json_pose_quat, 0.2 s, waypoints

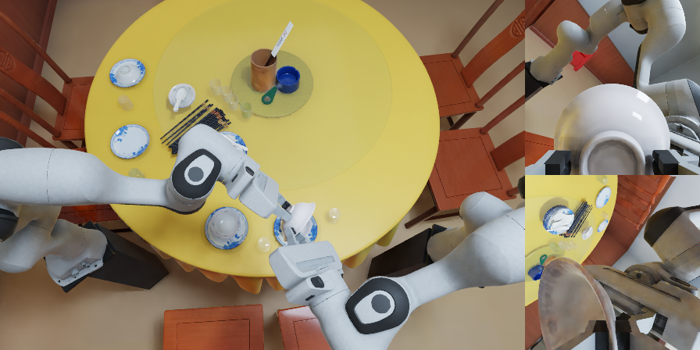R -55 -62 526, 89 44 -12, -23 65 73, 4. L 3 -48 509, -54 -78 -32, -58 6 81, 58. Camera -225 -5 1264, 39 2 -92, 1 -100 -1
{"right": {"position": [-0.055, -0.062, 0.526], "rotation": [0.532, 0.135, 0.735, 0.398], "gripper": 0.004}, "left": {"position": [0.003, -0.048, 0.509], "rotation": [0.582, 0.685, -0.438, -0.020], "gripper": 0.058}}

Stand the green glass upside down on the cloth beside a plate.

{"right": {"gripper": 0.000}, "left": {"position": [0.002, -0.045, 0.509], "rotation": [0.583, 0.685, -0.437, -0.022], "gripper": 0.060}}
